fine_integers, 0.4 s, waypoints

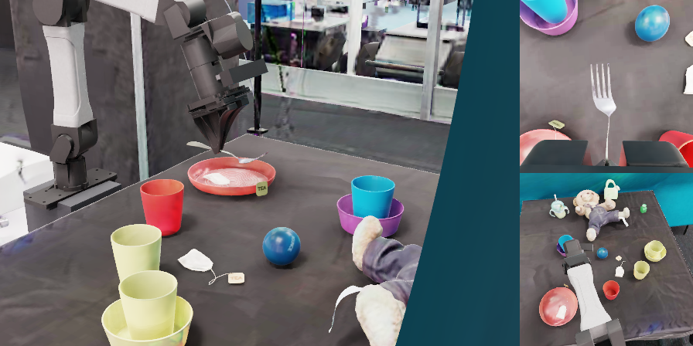R 322 71 130, 41 -1 -91, -11 -99 -3, 3. Camera 1081 -919 568, -52 77 -37, 83 56 0
32227,7078,13006,-30577,1791,-6550,328

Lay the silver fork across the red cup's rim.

29410,-1813,13556,-30953,4250,-6677,0
